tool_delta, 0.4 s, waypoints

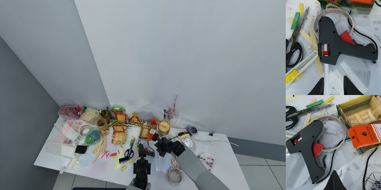R 71 883 328, -52 76 39, 59 -1 81, 0. L -22 919 244, 1 71 70, 100 2 -4, 24. Base. Camera 1002, -2 74 67, 100 2 0

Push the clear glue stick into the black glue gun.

R499496509503500499500 L493507504499500499499 B500500500
